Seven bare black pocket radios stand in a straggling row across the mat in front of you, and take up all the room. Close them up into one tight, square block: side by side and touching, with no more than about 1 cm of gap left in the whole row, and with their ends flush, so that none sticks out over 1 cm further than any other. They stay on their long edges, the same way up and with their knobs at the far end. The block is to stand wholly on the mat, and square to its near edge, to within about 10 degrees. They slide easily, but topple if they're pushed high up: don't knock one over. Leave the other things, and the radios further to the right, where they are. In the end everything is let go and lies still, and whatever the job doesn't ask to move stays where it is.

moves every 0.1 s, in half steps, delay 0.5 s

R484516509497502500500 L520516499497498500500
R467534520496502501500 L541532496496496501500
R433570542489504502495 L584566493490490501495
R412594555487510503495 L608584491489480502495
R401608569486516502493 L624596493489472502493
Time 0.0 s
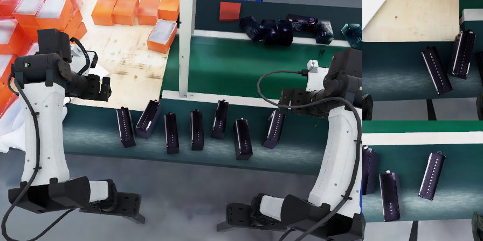C563 R587642335507588547599499488098 L434642348506589546599500487098

R402612577486522502500 L621600499491464502500
R406610581489526502494 L619602506493458501495
R405610582490526501500 L620608510491456502500
R402610579491524502495 L624608512491458502494
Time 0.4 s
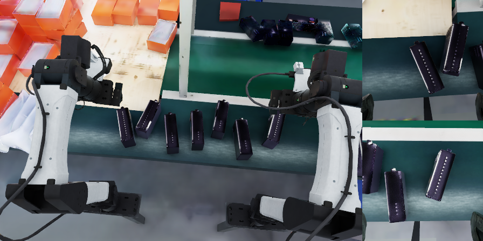C563 R579649338505590543600499491095 L445650346507591540599499483095

R401610578491524502500 L625608511492460499500
R420586564494520502500 L600586509496464498500
R438558554497518503500 L573566505497468500500
R469518537504514502500 L536530508502476499500
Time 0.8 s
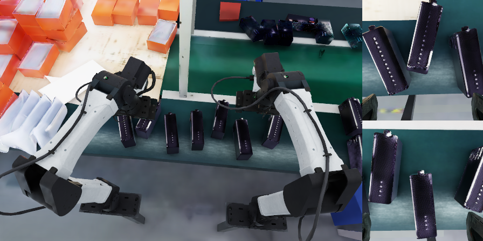C563 R560668349504595531599499489087 L468668343503595531599500488088

R487496525506512500500 L511508509503482500500
R498492510504508499500 L498494510504488502500
R501494504503506497500 L495492507504492502500
R501496502 L495492507504494505500
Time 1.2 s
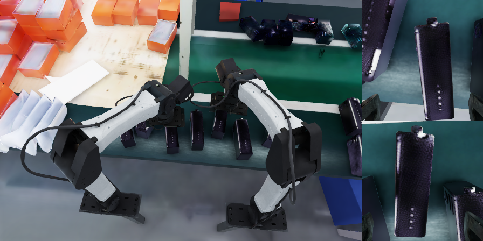C563 R544688358506598521599498483084 L489685343499597524600501500084

L492492507504496505500
L494494505501496504500
L493498501
L495502497
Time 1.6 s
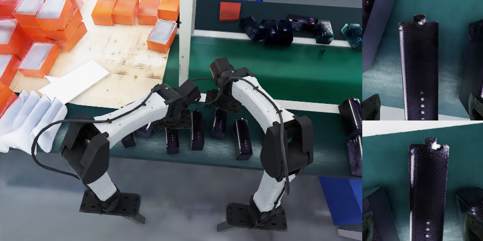C563 R541689362505597523598500479084 L493688343499597524600499507084

L493504495
R500502497 L496504495
R500502497 L497502497
hold
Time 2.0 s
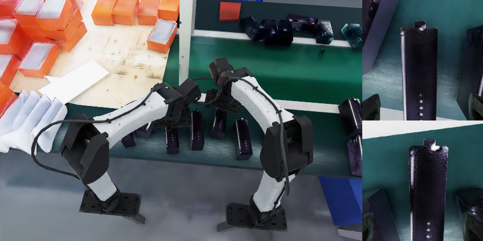C563 R541689362506597524597499477084 L493687344499597526600499509084

R502504499
hold
hold
hold
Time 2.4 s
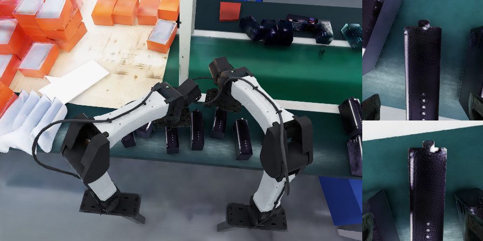C563 R541688362507597524597499477084 L492687344497597525600501510084

hold
hold
R505514503 L503514503
R510528505 L504528507
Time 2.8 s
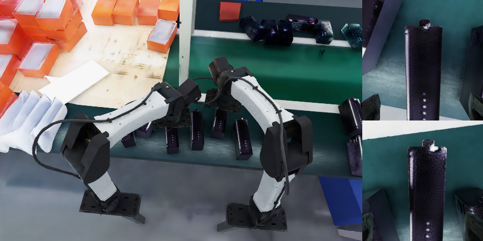C563 R541689362507597524597499477084 L492687344497597525600501510084

R511558506 L504558507
R514586504498500501500 L501584504
R513598502498500501490 L498596501500500500492
R507594505501500502490 L501590504503500497492
R501566507505498503479 L504564507506500495478
R498544507508498503484 L505544506508500493482
R498520504508498503476 L504520505508500493475
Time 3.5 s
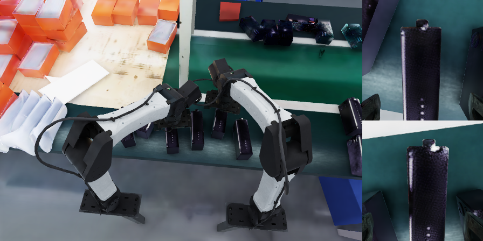C563 R542693362507597523597498477084 L493692344496597524600501510084

R500508500505498503484 L501508502505500496484
R500482497504498502485 L497484500503502497484
R499464496504498505489 L493466495502502499490
R494448481504492505489 L495450510502508499490
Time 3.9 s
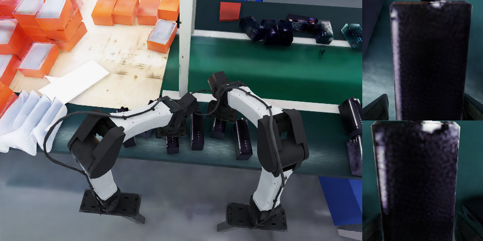C563 R543706360509598520597496476067 L491704343494597522599504510068

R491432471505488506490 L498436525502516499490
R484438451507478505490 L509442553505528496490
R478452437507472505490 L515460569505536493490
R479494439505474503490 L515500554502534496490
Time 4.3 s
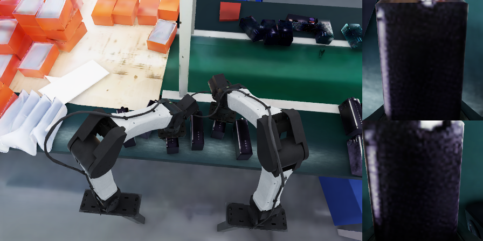C563 R544708361509597521597496476047 L492706343496597524600501510047

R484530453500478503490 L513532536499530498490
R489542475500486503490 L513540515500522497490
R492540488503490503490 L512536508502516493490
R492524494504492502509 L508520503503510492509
